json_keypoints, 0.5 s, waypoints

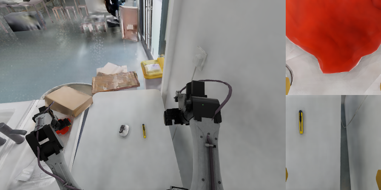R 270 -238 321, 47 0 -88, -1 -100 -1, 94. L 467 503 -24, 21 8 -97, 64 -77 7, 93. Camera -57 -57 815, 70 -4 -71, -7 -100 -1
{"right": {"points": [214.3, -238.7, 427.3, 270.9, -181.4, 321.7, 269.6, -295.3, 320.6]}, "left": {"points": [442.1, 493.0, 92.8, 503.3, 459.6, -20.0, 431.4, 546.5, -28.1]}}

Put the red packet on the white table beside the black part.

{"right": {"points": [214.2, -238.7, 427.4, 270.9, -181.3, 321.9, 269.6, -295.3, 320.8]}, "left": {"points": [447.1, 492.8, 60.7, 506.9, 458.6, -52.9, 432.7, 544.7, -60.8]}}
